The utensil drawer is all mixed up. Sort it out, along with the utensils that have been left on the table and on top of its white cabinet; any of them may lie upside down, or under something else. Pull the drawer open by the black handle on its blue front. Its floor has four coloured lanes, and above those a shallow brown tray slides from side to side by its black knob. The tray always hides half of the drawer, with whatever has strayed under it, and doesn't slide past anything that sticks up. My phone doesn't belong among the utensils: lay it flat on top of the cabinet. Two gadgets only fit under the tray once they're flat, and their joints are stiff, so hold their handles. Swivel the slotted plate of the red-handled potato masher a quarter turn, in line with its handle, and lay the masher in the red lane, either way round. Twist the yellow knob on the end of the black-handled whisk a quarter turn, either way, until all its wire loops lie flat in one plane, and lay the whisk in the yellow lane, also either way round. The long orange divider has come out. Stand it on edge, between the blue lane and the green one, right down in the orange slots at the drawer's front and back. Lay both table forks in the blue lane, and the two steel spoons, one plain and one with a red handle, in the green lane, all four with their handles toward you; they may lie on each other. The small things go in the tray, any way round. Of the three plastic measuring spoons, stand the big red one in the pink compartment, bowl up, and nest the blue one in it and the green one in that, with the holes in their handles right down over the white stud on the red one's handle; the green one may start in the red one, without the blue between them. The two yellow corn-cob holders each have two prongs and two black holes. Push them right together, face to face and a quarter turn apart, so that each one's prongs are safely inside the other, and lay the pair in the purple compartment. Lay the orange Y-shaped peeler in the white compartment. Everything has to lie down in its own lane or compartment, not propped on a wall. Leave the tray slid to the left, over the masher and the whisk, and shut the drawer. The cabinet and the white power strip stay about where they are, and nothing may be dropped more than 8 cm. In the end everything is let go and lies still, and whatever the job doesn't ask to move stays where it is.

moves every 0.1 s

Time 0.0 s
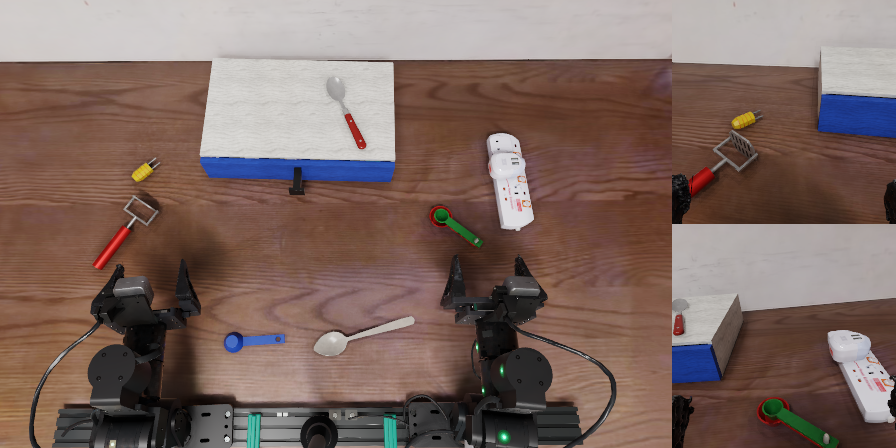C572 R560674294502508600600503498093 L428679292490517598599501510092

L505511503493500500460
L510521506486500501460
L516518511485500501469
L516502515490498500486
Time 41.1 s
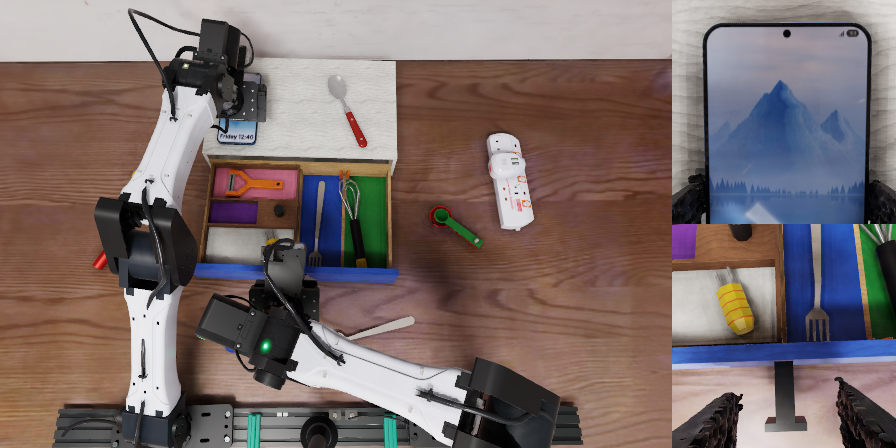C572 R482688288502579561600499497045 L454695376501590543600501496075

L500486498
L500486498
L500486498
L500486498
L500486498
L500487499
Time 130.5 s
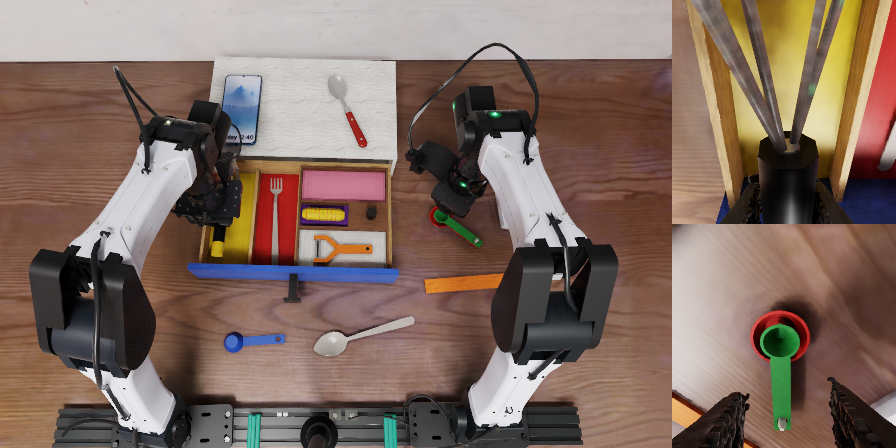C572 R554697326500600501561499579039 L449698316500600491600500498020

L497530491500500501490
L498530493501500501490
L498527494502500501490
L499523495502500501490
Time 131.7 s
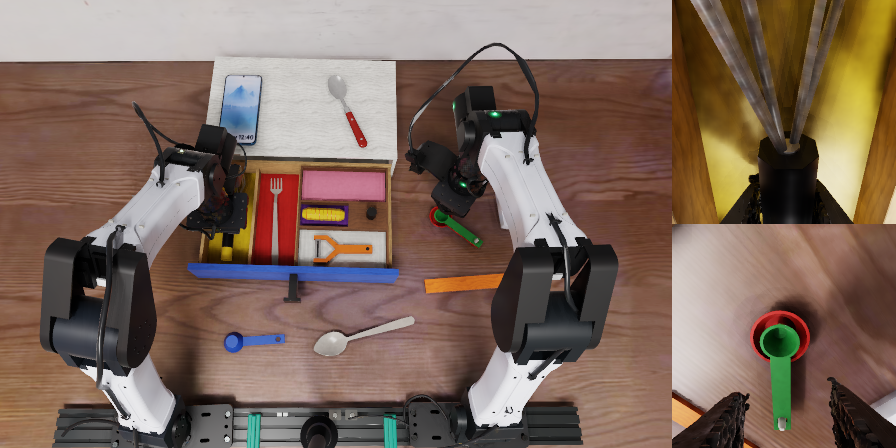C572 R554697326500600501561499579039 L450712318502600500600498498020

L499508493
L499508492
L499507493
L499505494
L499503497
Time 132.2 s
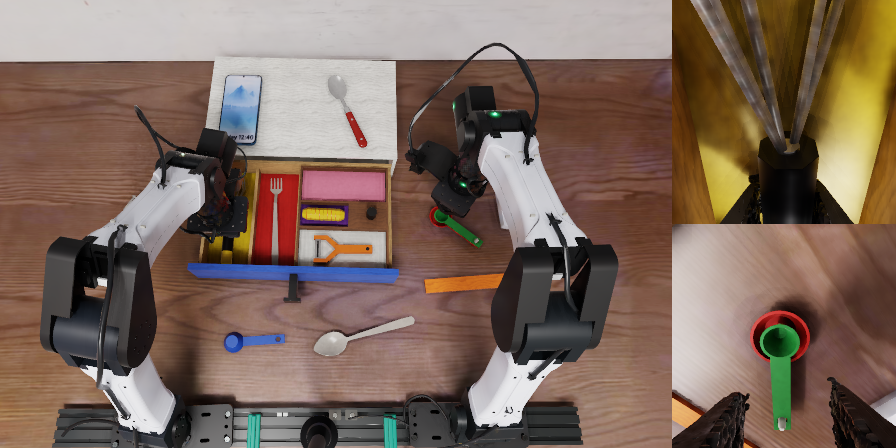C572 R554697326500600501561499579039 L450713317501600498600499497020

L499502498
hold
hold
hold
R501511493497501500500 L500495501502499500514
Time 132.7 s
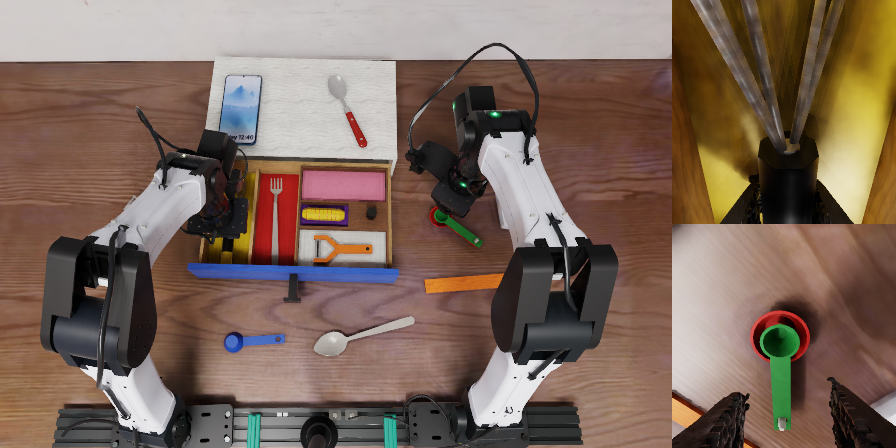C572 R554697326500600501561499579039 L449714317501600498600499497021

R501522486495502499500 L501491503503499500508
R500532485495502499500 L501483507506499499505
R500538487496503500500 L503474513508500498500
R500533492498502500500 L504460516510500498500
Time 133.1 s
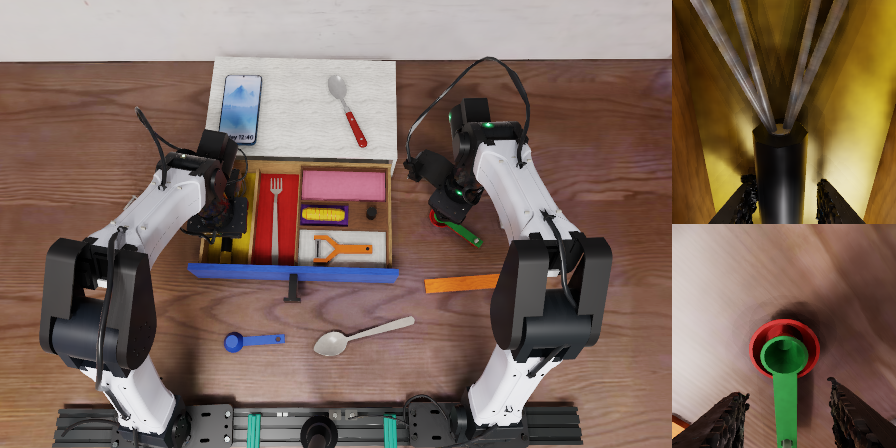C572 R554704325500600500562500579039 L449713317500600499600500498027

R500528495499502500500 L505448520511500497500
R499520495 L504441515508500498500
R499515494 L502441507503500499500
R499511492 L500452499500500499500
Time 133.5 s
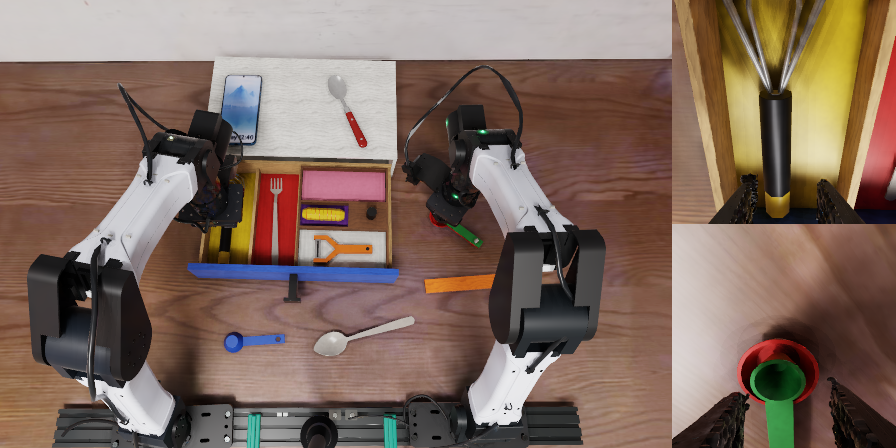C572 R554709326500600501562499578039 L449700317500600498600500498027

R499509493 L500461497500500499500
R499509493 L500471500
R499508493 L501477504504500499500
R499508493 L502480506506500498500
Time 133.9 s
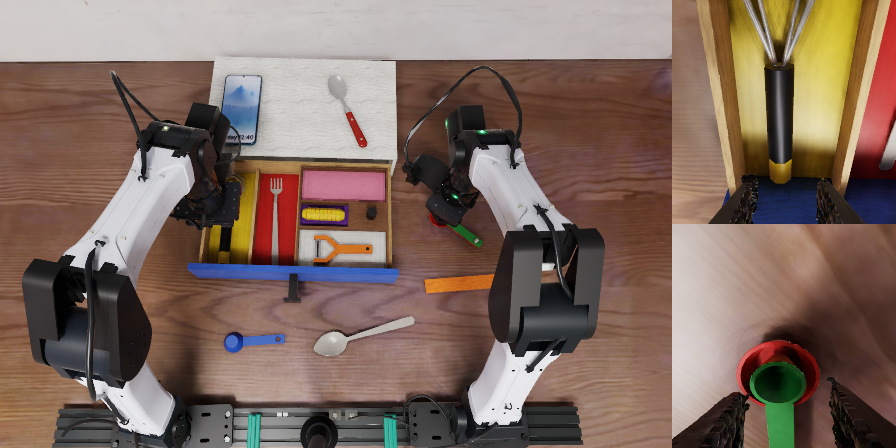C572 R554709326500600501562499578039 L449696315499600494600501498027

R499507493 L502481506505500498500
R499506493 L502481506505500498500
R499504495 L502482506506500498500
R499502498 L501485506505500499500
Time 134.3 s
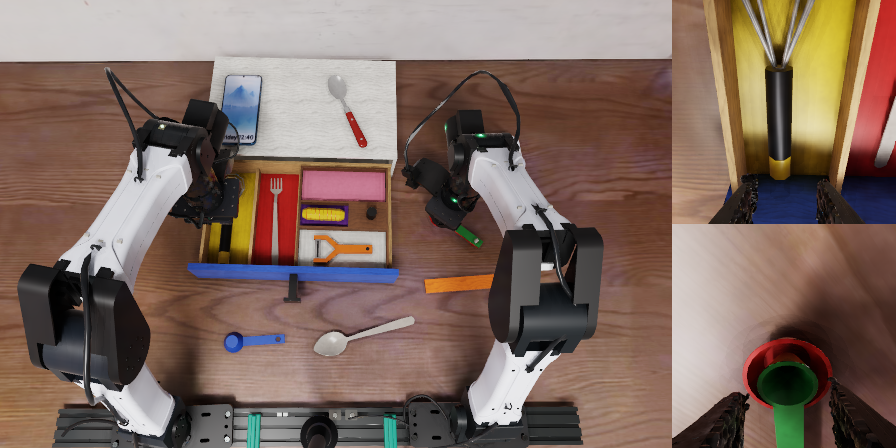C572 R554711325500600500563500578039 L449694316499600496600501498027

L501490503503500499500
L501496502
hold
hold
R500502500
